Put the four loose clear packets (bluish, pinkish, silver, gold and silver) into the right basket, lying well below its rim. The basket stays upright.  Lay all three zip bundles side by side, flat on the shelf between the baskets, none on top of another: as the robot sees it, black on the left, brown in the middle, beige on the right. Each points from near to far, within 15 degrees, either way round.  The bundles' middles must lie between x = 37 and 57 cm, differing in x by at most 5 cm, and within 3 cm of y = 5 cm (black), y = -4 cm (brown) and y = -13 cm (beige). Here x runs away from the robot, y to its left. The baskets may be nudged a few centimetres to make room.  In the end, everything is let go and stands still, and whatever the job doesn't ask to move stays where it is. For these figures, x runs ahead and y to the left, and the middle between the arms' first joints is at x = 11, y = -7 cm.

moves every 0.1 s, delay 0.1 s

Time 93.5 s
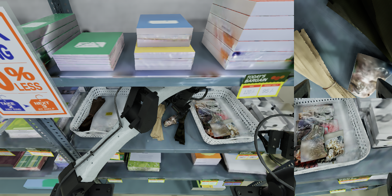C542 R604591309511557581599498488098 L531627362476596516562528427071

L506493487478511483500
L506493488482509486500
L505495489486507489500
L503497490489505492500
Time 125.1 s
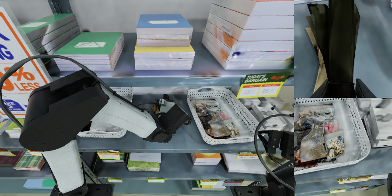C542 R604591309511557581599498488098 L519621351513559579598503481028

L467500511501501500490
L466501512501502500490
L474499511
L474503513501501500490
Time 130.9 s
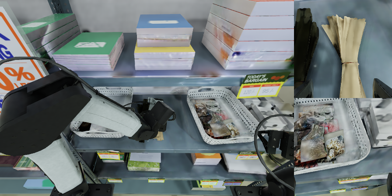C542 R604591309511557581599498488098 L511622353516561577598500480064

L514508503502498496500
L514508503501498496500
L514506504502498496500
L513503504502499496500
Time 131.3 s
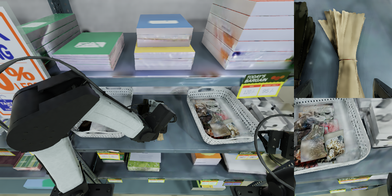C542 R604591309511557581599498488098 L512626352516562577598500480064

L513500504502499496500
L513499504502499496500
L512499504502499496500
L512499504502499496500
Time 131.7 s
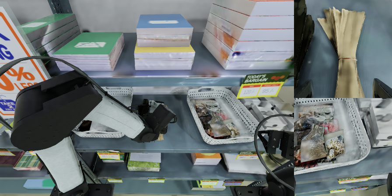C542 R604591309511557581599498488098 L512626352516562577598500480064

L510499504502499497500
L507498503502499497500
L503497502
L500498502
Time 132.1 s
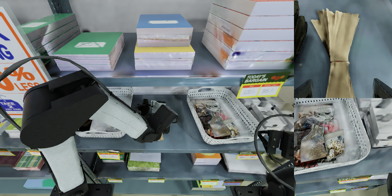C542 R604591309511557581599498488098 L515626353518561577598497480064

hold
hold
hold
hold
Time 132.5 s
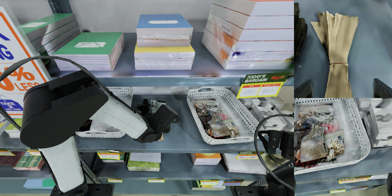C542 R604591309511557581599498488098 L515626353518560578598496481064

L502505506501500500500
L505509512502500499500
L504515514
L502517513
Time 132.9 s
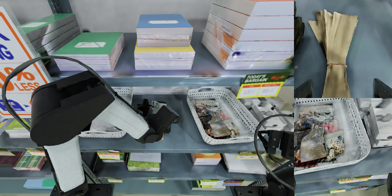C542 R604591309511557581599498488098 L516628354518560578598496481064

L499517510
L499518507500501500500
L499514503
L497510501499501502500
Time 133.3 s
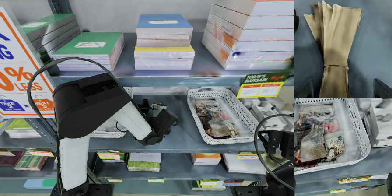C542 R604591309511557581599498488098 L517634357517559579598495482064

L497505501
L497504501
L497504501499501502460
L496504501499502502460
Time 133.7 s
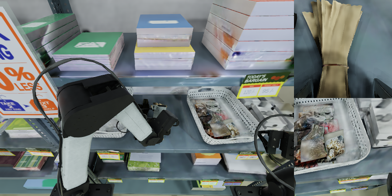C542 R604591309511557581599498488098 L517635357517559579598495482055

L497504501499502502460
L496505500499502502463
L497505499498501502463
L498505498498501502463
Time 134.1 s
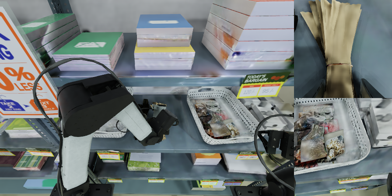C542 R604591309511557581599498488098 L517635358517558579598496482038

L498504497
L498504497
L498492498
L498481498
L498471497
L498462497
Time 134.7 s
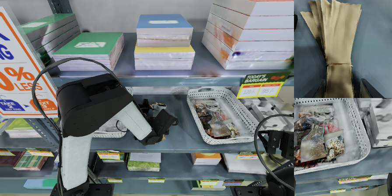C542 R604591309511557581599498488098 L516635357517560578598497481038

L501464500
L504470502502500497490
L504478502502500497490
L503482502502500497490
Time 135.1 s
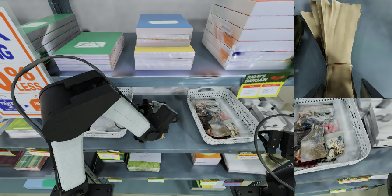C542 R604591309511557581599498488098 L515630356515562577598500481038

L504480503503499496490
L505479504503499495490
L505481504503499495490
L505485504503499496490
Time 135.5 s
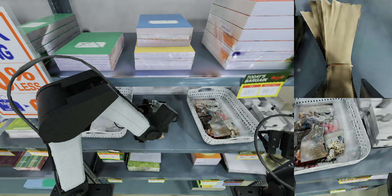C542 R604591309511557581599498488098 L515629356516562577598500480037

L503492502502499497490
L501498501
hold
hold
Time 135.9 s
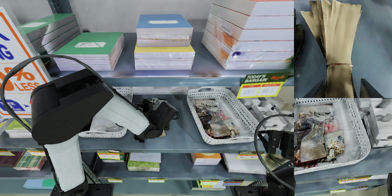C542 R604591309511557581599498488098 L516626357517560578598498480037

L505490493501498500490
L509481486502497501490
L521487484502497501490
L531497483502497501490
L529511486501496503490
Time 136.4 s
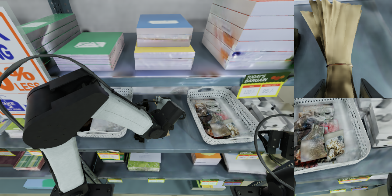C542 R604591309511557581599498488098 L522620354519558579598495481037

L527527491498496505490
L525536493496496507490
L517532496497496507490
L515527503497497505490
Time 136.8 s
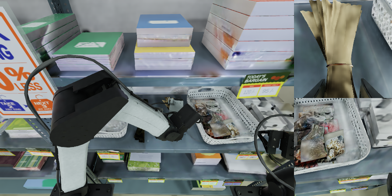C542 R604591309511557581599498488098 L534622352519557580598493482037

L512524508498498504490
L512524512498498504490
L506524508498499504490
L499529504498499505490
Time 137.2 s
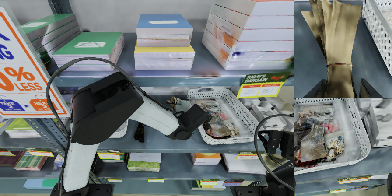C542 R604591309511557581599498488098 L541623354519557580598492483037

L494532502498499505490
L495534501498499505490
L495534501498499504490
L496530501499499503490
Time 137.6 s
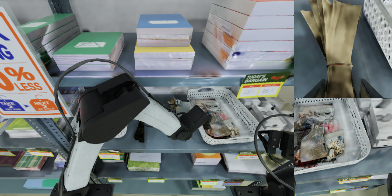C542 R604591309511557581599498488098 L541626355518558579598493483037

L494527500499499503490
L492526499498499504490
L491526499498499504490
L491526498498499505490
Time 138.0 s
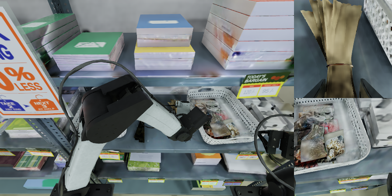C542 R604591309511557581599498488098 L542628355518558580598493483036

L491526498498499505490
L491526498498499505490
L491526498498499505490
L491526498498499505490
L492520498498499504533
L493509499499500502533
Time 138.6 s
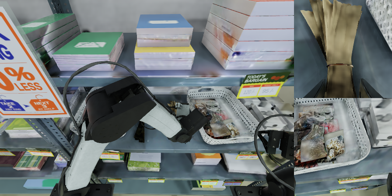C542 R604591309511557581599498488098 L541632355516559579598495483038

L497500501500500500529
L498499501
L498499500
L498499499
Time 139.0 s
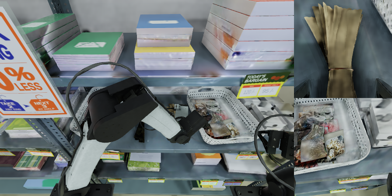C542 R604591309511557581599498488098 L540633355516559579599495484068

L498500499
L498500499
L498499499
hold
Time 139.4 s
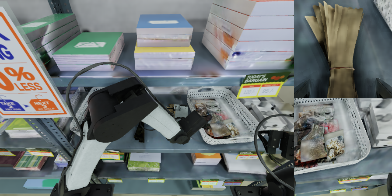C542 R604591309511557581599498488098 L540633355516560579599496484068

L500498500
L501497500
L501497500
L501497500
L501497500
L501497500
L501497500
L501497500
L501497500
L501497500
L501497500
L501497500
L501497500
L501498500
